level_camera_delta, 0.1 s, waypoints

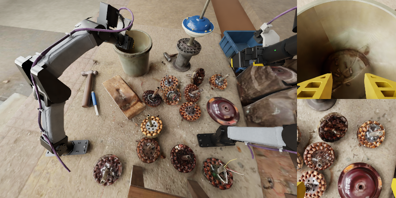R 423 302 332, -2 89 46, 100 -1 7, 93. L -105 372 557, 38 62 68, 87 0 -48, 33. Camera 617, 2 89 46, 100 -3 0

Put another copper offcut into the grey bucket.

R500500500 L496450434497527517501
